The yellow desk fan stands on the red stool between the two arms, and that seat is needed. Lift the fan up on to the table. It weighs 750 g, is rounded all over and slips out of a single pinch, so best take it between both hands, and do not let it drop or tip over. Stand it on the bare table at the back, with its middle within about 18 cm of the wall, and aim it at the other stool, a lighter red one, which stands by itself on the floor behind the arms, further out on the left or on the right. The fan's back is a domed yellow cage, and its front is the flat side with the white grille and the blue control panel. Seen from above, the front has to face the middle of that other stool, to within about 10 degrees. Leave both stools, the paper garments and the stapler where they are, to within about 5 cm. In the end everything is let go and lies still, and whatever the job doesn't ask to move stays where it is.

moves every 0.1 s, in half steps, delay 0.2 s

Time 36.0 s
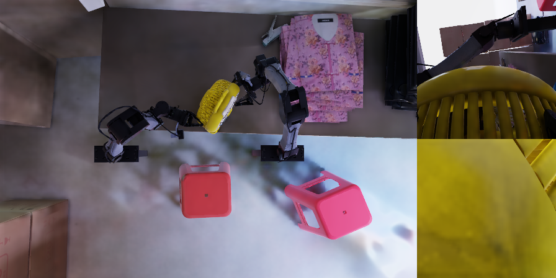C587 R535842309415532457475547584099 L503839277594498465507599513098

R505494479484498499500 L524480549506490487500
R508498472483496493500 L518480534503492491500
R511500468482494489500 L516484524501494494500
R513502468484492486500 L515488518501496496500
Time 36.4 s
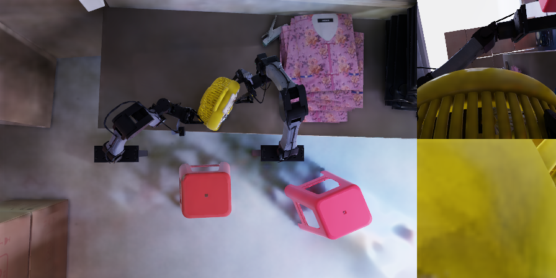C587 R536843311413528460475545586099 L504840279593496463510599514098

R515504467483492484500 L514490514500498498500
R517508469483492482500 L511494508498500498500
R519510469483492482500 L511496502498502500500
R522512470483492480500 L510500498496504501500
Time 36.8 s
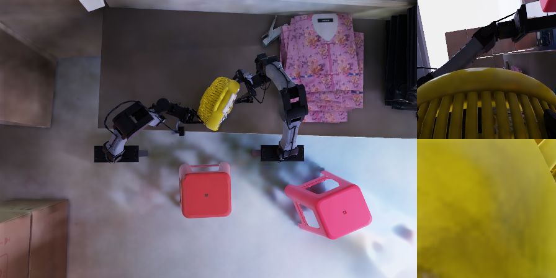C587 R535843311413528460474544586099 L504840279593496463510599514098

R522512470483492480500 L510500498
R521510468483494480500 L510500498
R521510468485494480500 L510500498
R521510468485494480500 L510500498
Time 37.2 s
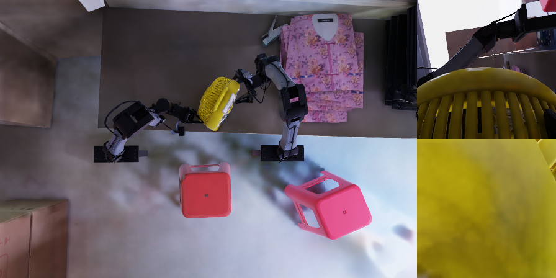C587 R535843311413528459474545586099 L504840279593496463510598514098

R522510470485494480500 L510500498
R522510470485494480500 L510500498
R522510470485494480500 L510500498
R520508471485494482500 L508500499
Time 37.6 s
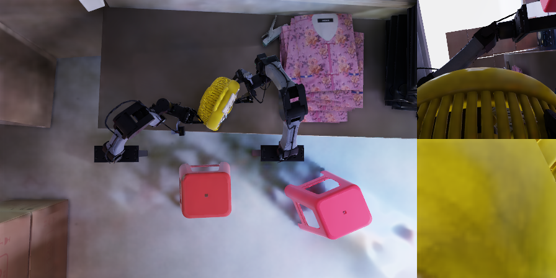C587 R536843311413528459474545586099 L504840279592495462511598514098

R520508473485494482500 L508500501
R520508473485494482500 L508500501
R520508473485494482500 L508500501
R520508473487494482500 L508500501
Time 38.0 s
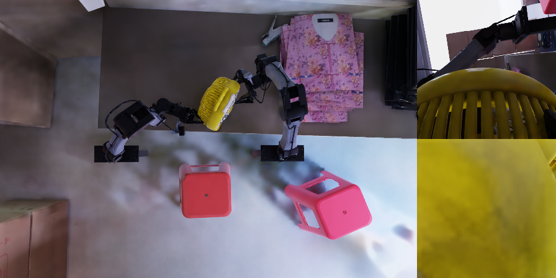C587 R536844311413528459474546585099 L504840279592495461511599513098

R518508473487494484500 L506500501
R518508473487494484500 L506500501
R518508473487494484500 L506500501
R518508473487494482500 L508500501
R518508473487494482500 L506500501
R518508473487494484500 L508500501
R511504490492496491500 L502500498498500502500
R503500508500500500500 L495500495500500500500
R511500520 L492500485497500505500
R519500531 L486500478491500509500
R529498544 L478498465492502511500
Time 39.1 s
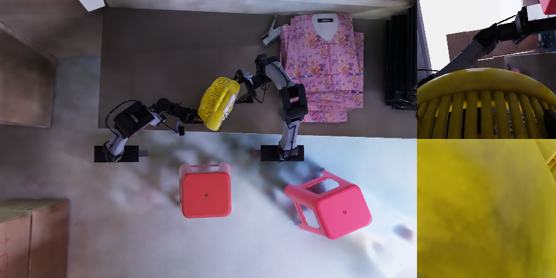C587 R536844311413528458474546585099 L504840279592495462511599513098

R539496555 L474494450493506509500
R550496537509506492500 L465480433499512504500
R560496519512512486500 L459464419504518497500
R569498491514522473500 L454444416509522491500
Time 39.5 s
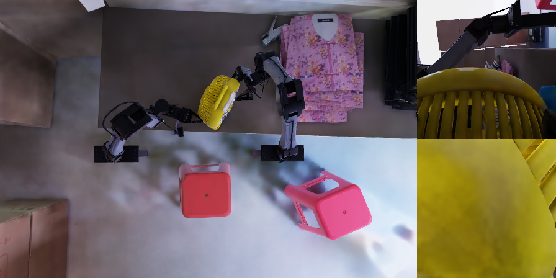C587 R537845316414527456473548583099 L501843279596501471501600506098

R572496484523528466500 L454432416512524486500
R568498493534536462500 L455426420516524483500
R560508509538540459500 L454426424516526483500
R547520517538546461500 L459430432516526485500
